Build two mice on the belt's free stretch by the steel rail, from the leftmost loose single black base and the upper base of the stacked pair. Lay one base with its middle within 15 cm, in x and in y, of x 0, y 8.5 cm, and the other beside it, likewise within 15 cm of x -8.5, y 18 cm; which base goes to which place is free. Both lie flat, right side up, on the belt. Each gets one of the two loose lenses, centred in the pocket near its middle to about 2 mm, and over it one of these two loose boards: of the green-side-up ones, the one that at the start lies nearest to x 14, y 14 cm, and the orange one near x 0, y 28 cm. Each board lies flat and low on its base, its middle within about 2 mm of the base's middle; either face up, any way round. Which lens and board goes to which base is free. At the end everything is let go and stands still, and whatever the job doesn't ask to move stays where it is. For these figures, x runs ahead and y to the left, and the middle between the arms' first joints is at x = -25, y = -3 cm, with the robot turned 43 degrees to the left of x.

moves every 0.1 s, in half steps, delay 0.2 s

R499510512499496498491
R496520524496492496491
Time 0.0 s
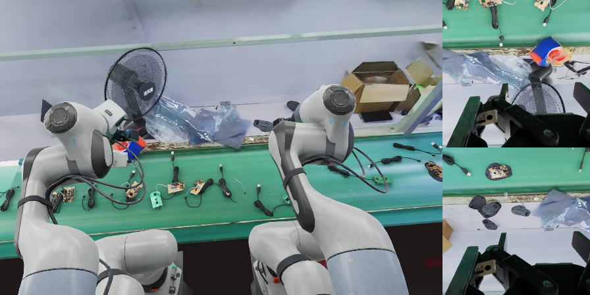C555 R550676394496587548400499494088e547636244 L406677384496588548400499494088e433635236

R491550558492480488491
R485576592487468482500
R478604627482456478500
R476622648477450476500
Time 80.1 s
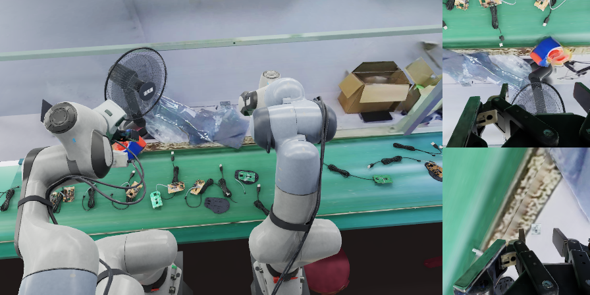C555 R540764461500600499446501584043e538634362 L406677384496588548400499494088e433635236

R516532519
R516532519
R516532519
R516532519
R513530518
R510522515
R503512510
R498500505
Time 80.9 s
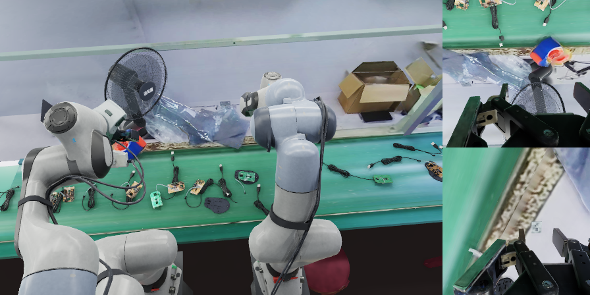C555 R542767462500600499446501584043e538635364 L406677384496588548400499494088e433635236

R496492500
R496490496
R498490492
R500492491
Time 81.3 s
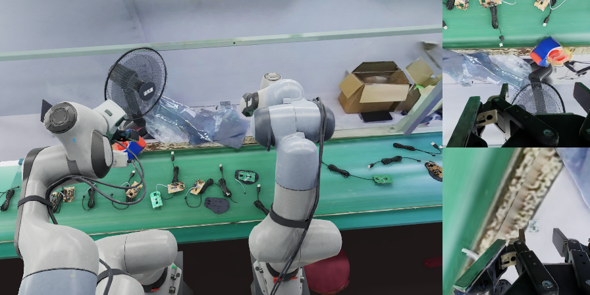C555 R542769464500600500446500584043e539638366 L406677384496588548400499494088e433635236

R500492491
R500492491
R502494490
R501496488
R501498488
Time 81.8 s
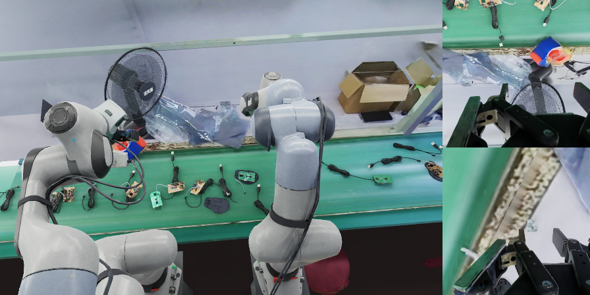C555 R542768465500600500446500584043e539637366 L406677384496588548400499494088e433635236

R501500488
R500500491
R502500495
hold
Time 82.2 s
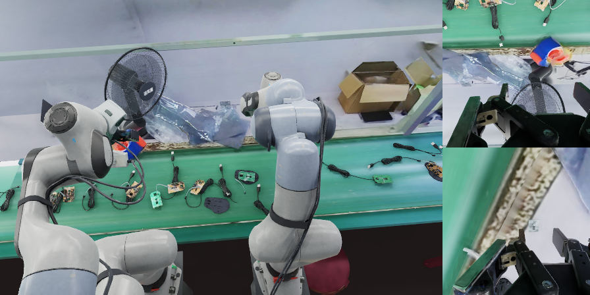C555 R542768464500600500446500584043e539637365 L406677384496588548400499494088e433635236

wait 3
R501510502
R501522502
R499530503
R500536504502502499500
R500538509
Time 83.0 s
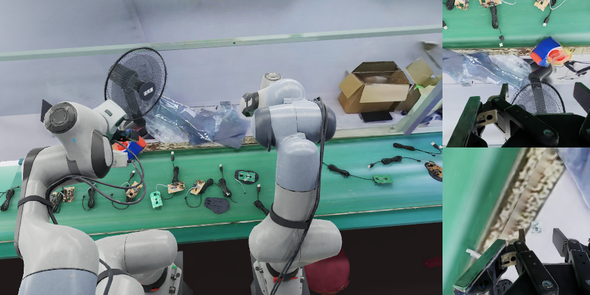C555 R542768462500600499446501584043e539636365 L406677384496588548400499494088e433635236

R499538512
R499534516
R497530517
R497526517
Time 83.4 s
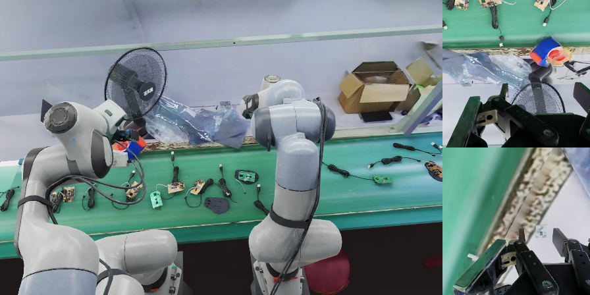C555 R543771461500600498446502584043e539637366 L406677384496588548400499494088e433635236

R497524517
R498522519504504500500
R498520519
R498520519
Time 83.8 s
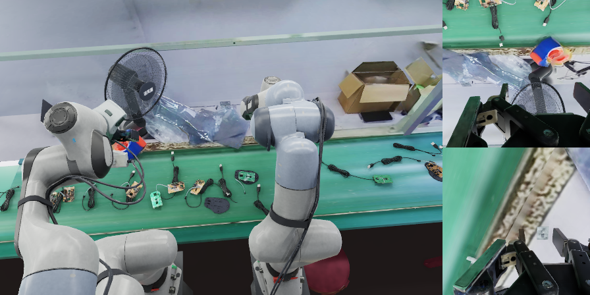C555 R543773461500600498446502584043e539638366 L406677384496588548400499494088e433635236

R498520519
R498518519
R497518517
R498514514
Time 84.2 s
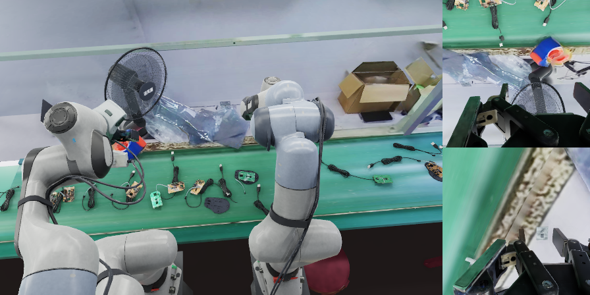C555 R543773461500600499447501585043e539638367 L406677384496588548400499494088e433635236

R497506513
R496500511
R496496506
R499494503
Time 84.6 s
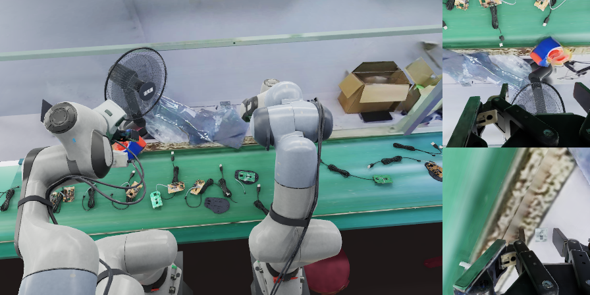C555 R543776463500600500448500585043e539640368 L406677384496588548400499494088e433635236

R499496498
R500498496
R501498493
R501500493
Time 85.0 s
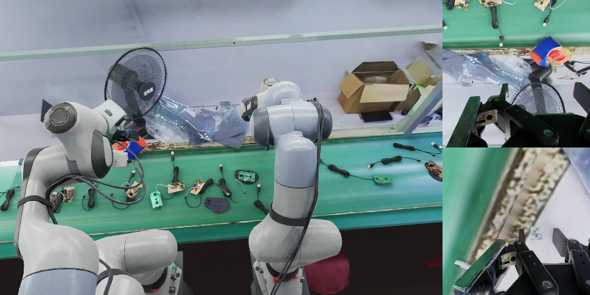C555 R542775464500600501448500585043e538640368 L406677384496588548400499494088e433635236

R501500493
R499498494
R500498496
R500498496
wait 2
R501498497500500500460
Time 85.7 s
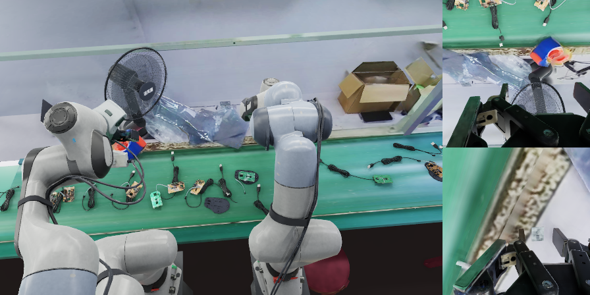C555 R542775463500600500448500585043e538640368 L406677384496588548400499494088e433635236

R501498497500500500460
R501498497500500500460
R501498497500500500474
R501498497500500500484
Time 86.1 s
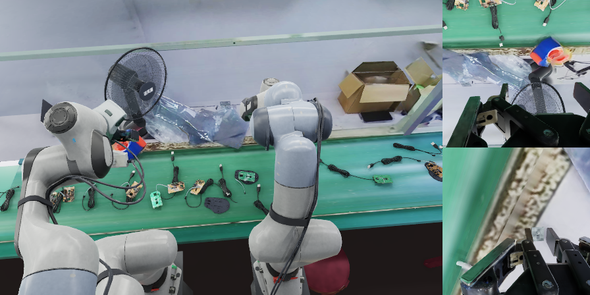C555 R542775463500600500448500585021e538640368 L406677384496588548400499494088e433635236

R501498497500500500484
R501498497500500500484
hold
hold
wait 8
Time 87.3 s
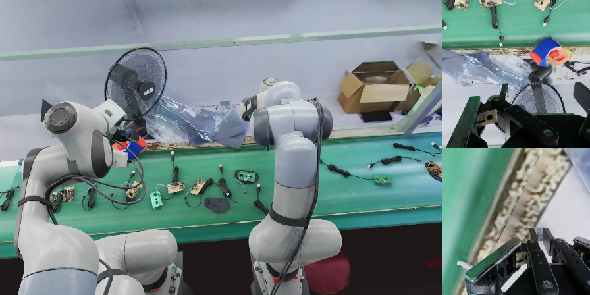C555 R542775463500600500448500585015e538640368 L406677384496588548400499494088e433635236

hold
R501484502
R501468502
R491426487500502500490
R482390469500504500490
R453400418500516500490
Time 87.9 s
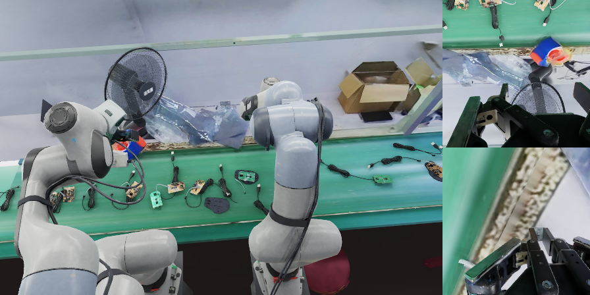C555 R542773463500600500448500585015e538638366 L406677384496588548400499494088e433635236

R426422374499526498490
R402458334499532498490
R395484316500534496490
R398496316503534496490
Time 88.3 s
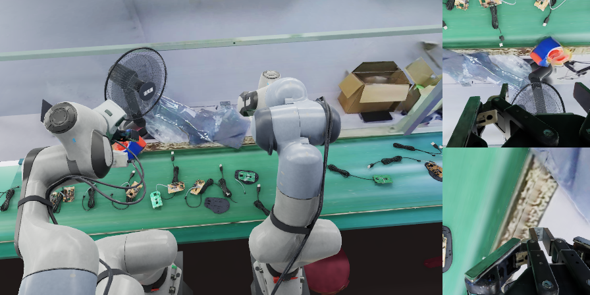C555 R536760454498600499456500590015e537628356 L406677384496588548400499494088e433635236

R403498323504534496490
R408496329505534497490
R408492333507536496490
R406488337508536498490
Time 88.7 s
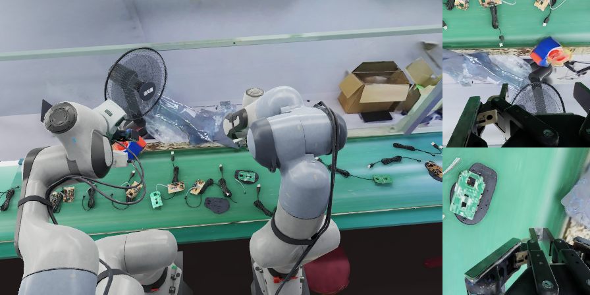C555 R519760427499600497474503596015e534618341 L406677384496588548400499494088e433635236

R402486339508536498490
R400484340507534501490
R399484342507534501490
R399486347510534502490
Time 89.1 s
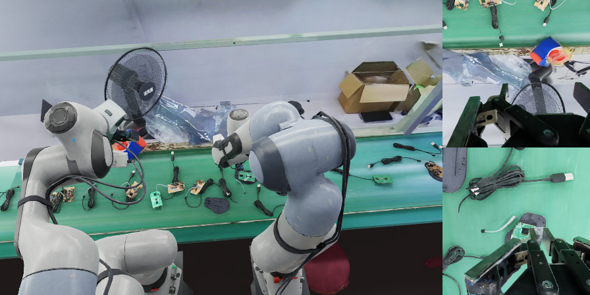C555 R505761400501600496493504600015e533612326 L406677384496588548400499494088e433635236

R398490350508536503490
R416514381508530503490
R431536411507522505490
R453546454505514506490
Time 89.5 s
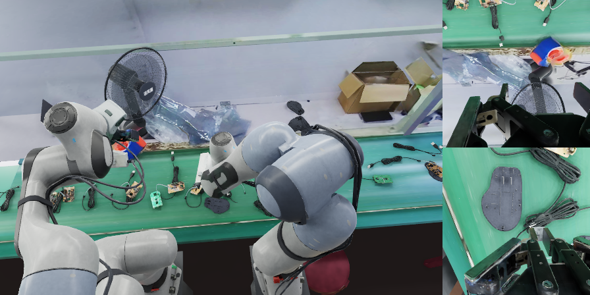C555 R491761376503600497511502599015e534610314 L406677384496588548400499494088e433635236

R467550483503508505490
R472546503500506504490
R471540510
R473532513
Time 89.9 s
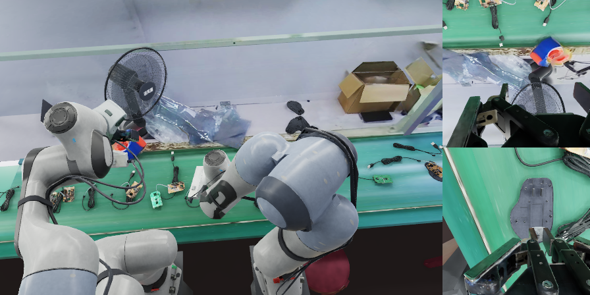C555 R487766365502600500518500598015e532610312 L406677384496588548400499494088e433635236

R473524518
R472514521
R473508522
R474504524
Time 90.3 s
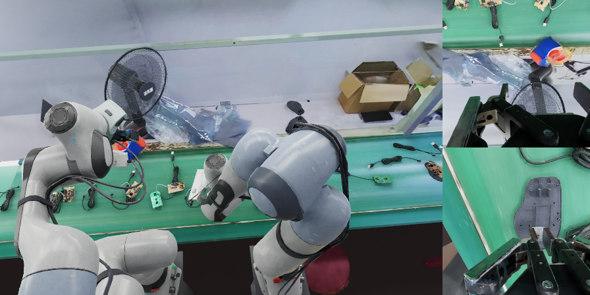C555 R487770364502600498520501598015e529611317 L406677384496588548400499494088e433635236

R474504524
R474504524
R477504521
R485506514
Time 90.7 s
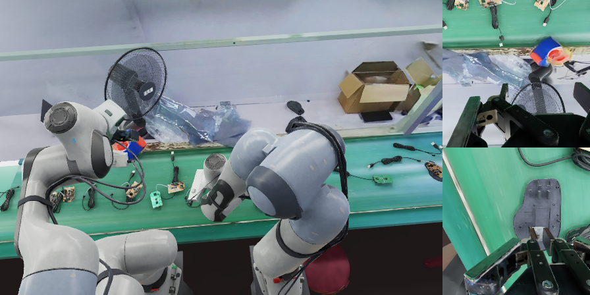C555 R486770365501600499520501598015e528611318 L406677384496588548400499494088e433635236

R492506506
R499504503
hold
R504498498
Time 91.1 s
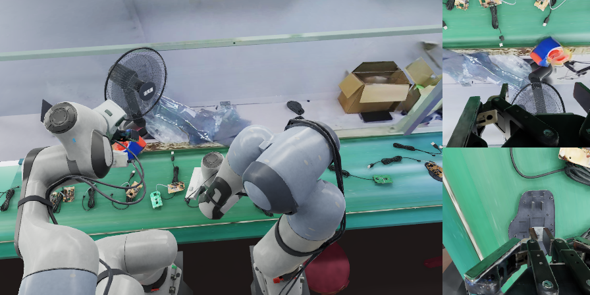C555 R483771367500600499520501598015e527612320 L406677384496588548400499494088e433635236

R504496498
R501494497
R501494497
R501494497
R501494497
R501494497
R501494497
R503494496
R503494496
R503496496
R503498496
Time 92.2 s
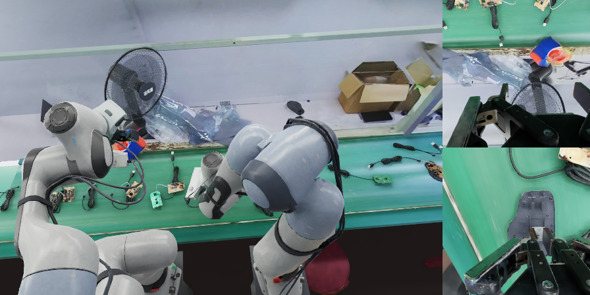C555 R483772367500600499520501598015e526612321 L406677384496588548400499494088e433635236

R504498494
R504500494
R503500496
hold
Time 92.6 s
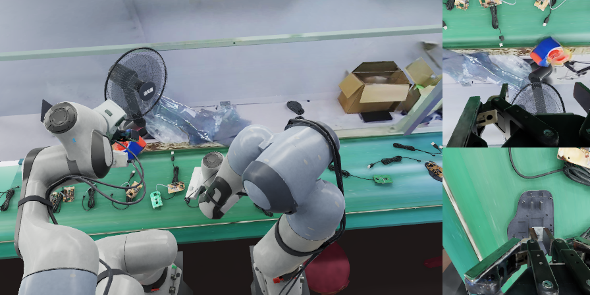C555 R484771367500600500520500598015e527612321 L406677384496588548400499494088e433635236

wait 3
R497504499
R497508499
R497510499
R500514500
R500516500
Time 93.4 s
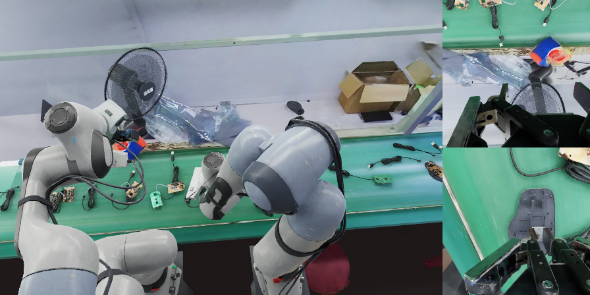C555 R484771367500600500520500598015e527612320 L406677384496588548400499494088e433635236

R498518501
R498518501
R497518504
R497518504
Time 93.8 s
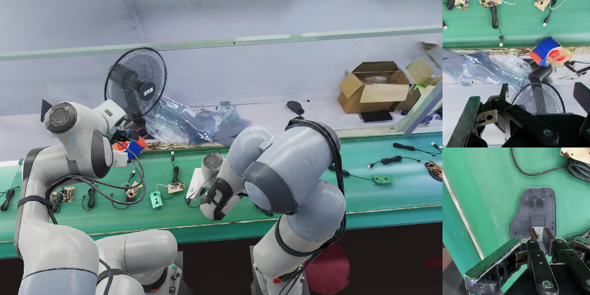C555 R484771366501600500520500598015e527612320 L406677384496588548400499494088e433635236

R497518504
R497518504
R497518504
R497518504
R499516503
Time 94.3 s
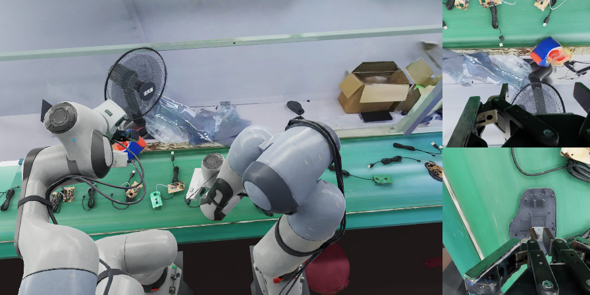C555 R484772366501600500519500598015e527612321 L406677384496588548400499494088e433635236

R500510504
R496504506
R495498507
R495496507
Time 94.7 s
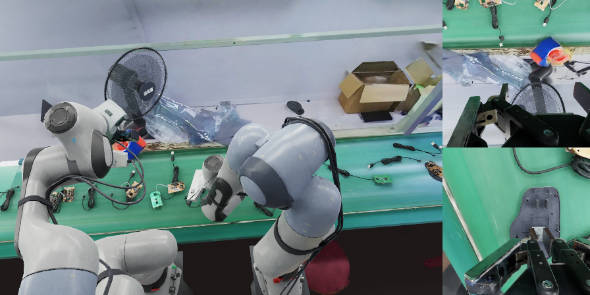C555 R485774366500600499520500598015e525613323 L406677384496588548400499494088e433635236

R496496506
hold
hold
R503500496
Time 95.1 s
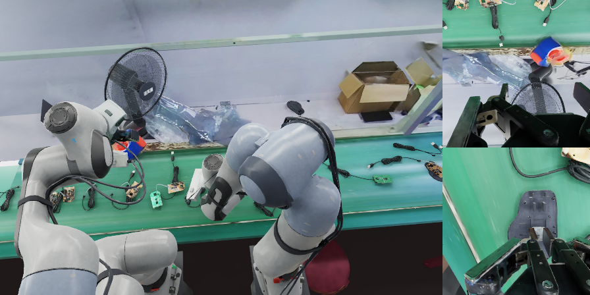C555 R484774367500600500520500598015e525613324 L406677384496588548400499494088e433635236

R503500496
R503500496
hold
hold
hold
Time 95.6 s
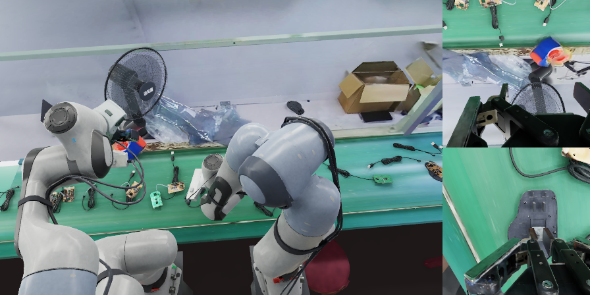C555 R484774367500600500520500598015e525613324 L406677384496588548400499494088e433635236

hold
hold
R500498500500500500514
R500498500500500500514
R500498500500500500514
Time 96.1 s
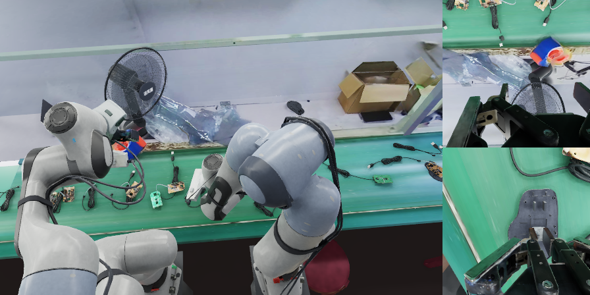C555 R484774367500600499520500598015e525613324 L406677384496588548400499494088e433635236

R500498500501500502507
hold
hold
hold
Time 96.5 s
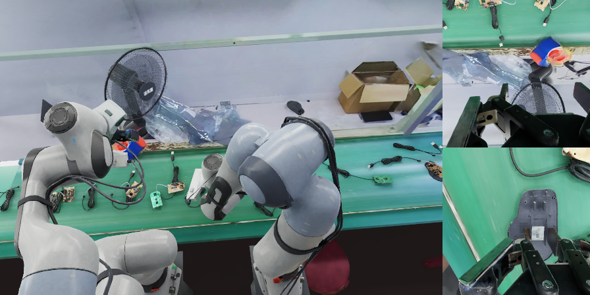C555 R484774367500600499520500598029e525613324 L406677384496588548400499494088e433635236

hold
hold
hold
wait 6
R504500498
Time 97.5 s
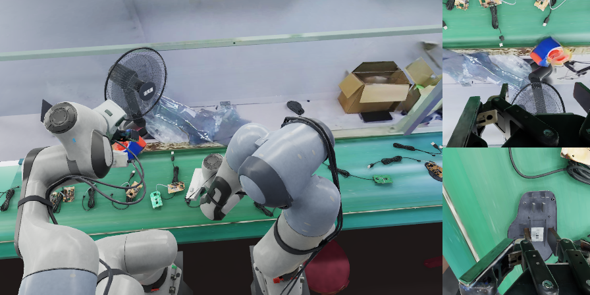C555 R484774367500600500520500598029e525613324 L406677384496588548400499494088e433635236

hold
hold
hold
hold
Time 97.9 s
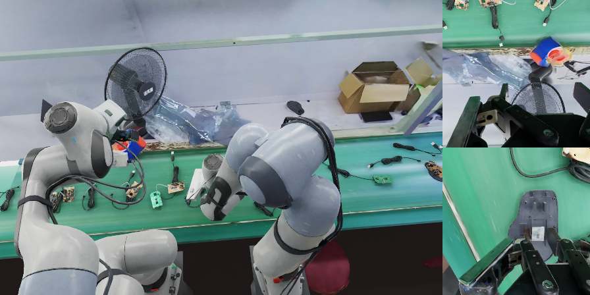C555 R484774367500600500520500598029e525613323 L406677384496588548400499494088e433635236

hold
R501482502
R500468500
R491442509499490498540
R485420514500482496540
R479426517496454493540
R474438520495430494540
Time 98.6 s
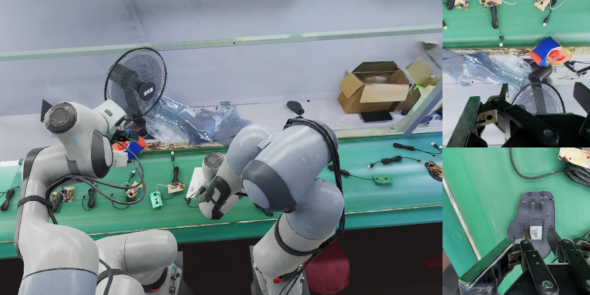C555 R483771367499600500517501598036e527612320 L406677384496588548400499494088e433635236

R471460519492412493533
R469478518489404492519
R465490520487400491507
R465496524484398490500
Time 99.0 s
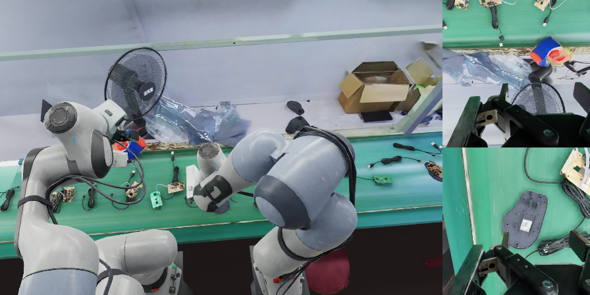C555 R481761370502600499483501598084e531610312 L406677384496588548400499494088e433635236

R463504529484398490500
R461510535484398490500
R461516537482398491500
R459520538479396490500
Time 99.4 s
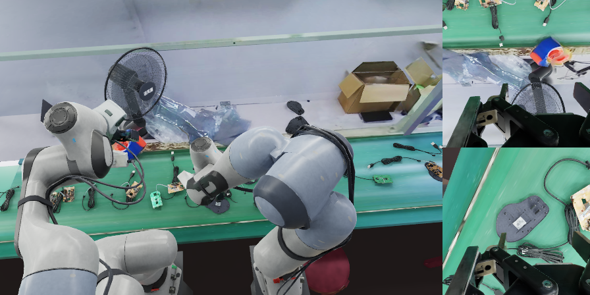C555 R478758372505600496436506577088e531610314 L406677384496588548400499494088e433635236

R460520540479396490500
R461520542480396492500
R461520542479398493500
R461520542477398494500
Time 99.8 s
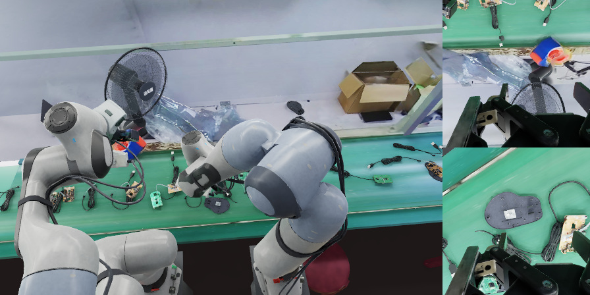C555 R473758375509599492406511533088e527612319 L406677384496588548400499494088e433635236

R460520540477398494500
R461520542476398496500
R463520543476400496500
R467522546474400497500
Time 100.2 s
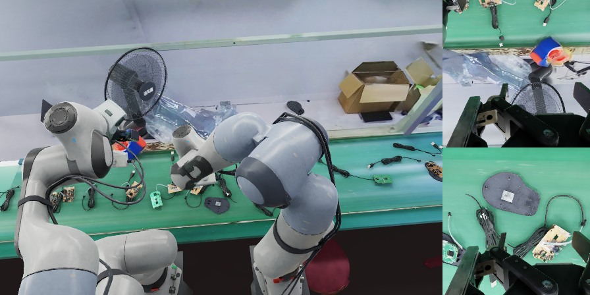C555 R468758379513598488403511480088e523614325 L406677384496588548400499494088e433635236

R471524546474402497500
R475526544472404498500
R480528541477420498500
R487530536479434497500
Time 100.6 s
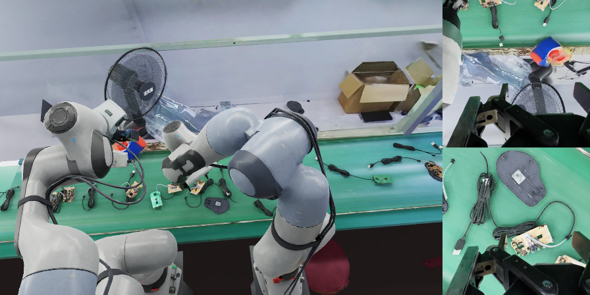C555 R463758382518597485426503433088e519617331 L406677384496588548400499494088e433635236

R487540533487458495500
R489546532492476493500
R492548529496488493500
R496546524498494492500
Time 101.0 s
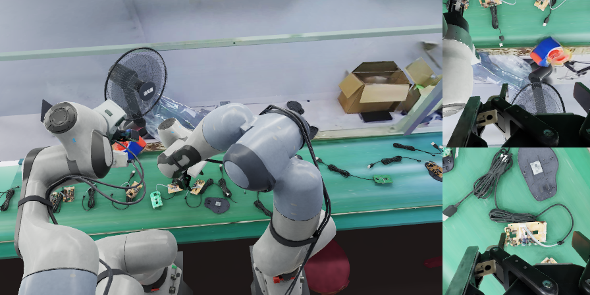C555 R461760384521596482450495413088e517619336 L406677384496588548400499494088e433635236

R498542523498496492500
R498536523499496494500
R498530523500498496500
R498526523
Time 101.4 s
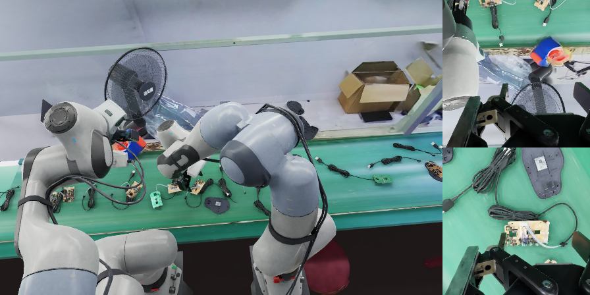C555 R460763384522596481453494412088e515621339 L406677384496588548400499494088e433635236

R500524522
R500524522502498495500
R500524522502498495500
R498524519
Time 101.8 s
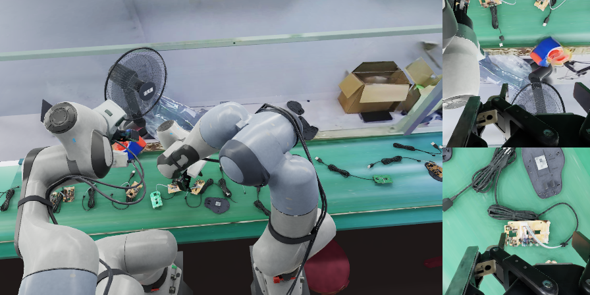C555 R460764385522596481453493412088e515622340 L406677384496588548400499494088e433635236

R498520514
R500512509
R500504504
R502496499
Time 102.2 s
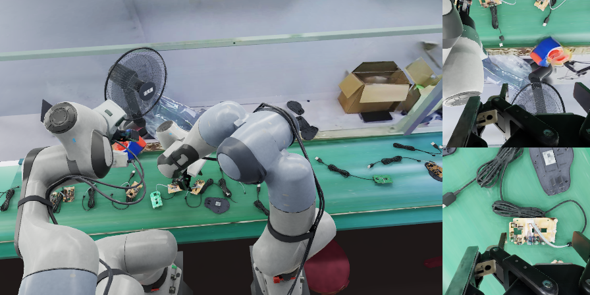C555 R460767387524595482455494411088e514624342 L406677384496588548400499494088e433635236

R503490496
R504490496
R504490496
R504490496
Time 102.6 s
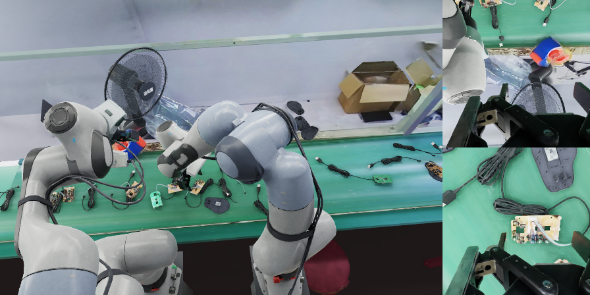C555 R459768388524595482454494412088e513625344 L406677384496588548400499494088e433635236

R504490494
R504492494
R504494494
R504496494
R504500496
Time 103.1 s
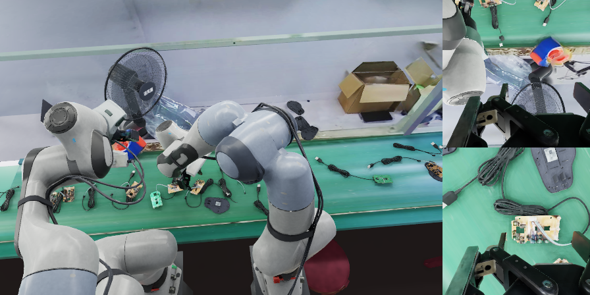C555 R460767388524595482454495411088e513625343 L406677384496588548400499494088e433635236

R504502496
R504502496
R504502498
hold
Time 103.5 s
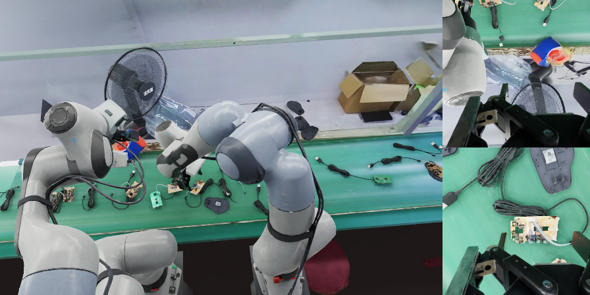C555 R460766387525595482454495411088e513624343 L406677384496588548400499494088e433635236

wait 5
R499512498
R501524497
R504534496
R507542496
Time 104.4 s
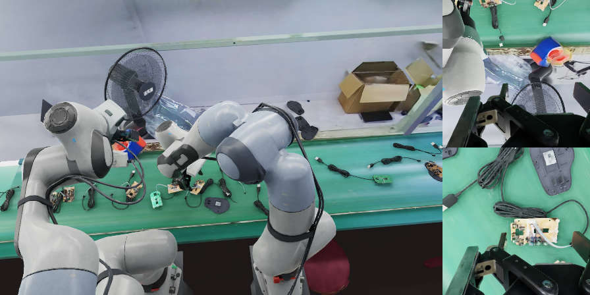C555 R460767387525595482454495411088e513624343 L406677384496588548400499494088e433635236

R505544497502500499500
R502544499
R497540499
R494536501
